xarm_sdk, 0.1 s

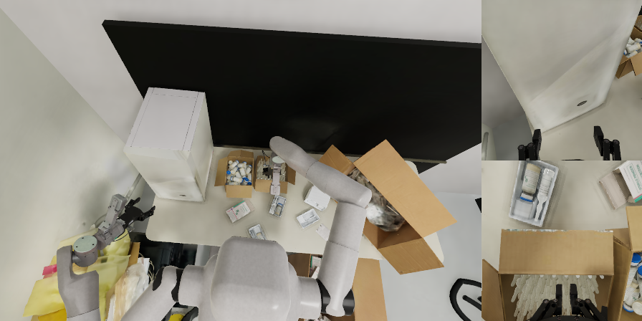R 479 -101 142, -4 1 -100, 1 100 0, 10. L 261 438 270, 75 -31 -58, -39 -92 -3, 70. Camera 60 40 1164, 44 1 -90, 6 -100 2
right.set_servo_cartesian([479.2, -100.8, 142.0, 179.7, -2.0, 179.4])
right.set_gripper_position(127)
left.set_servo_cartesian([260.7, 437.7, 270.2, -177.4, -54.3, -25.3])
left.set_gripper_position(850)

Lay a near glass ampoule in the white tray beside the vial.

right.set_servo_cartesian([483.0, -99.9, 140.9, 179.6, -1.8, 179.2])
right.set_gripper_position(122)
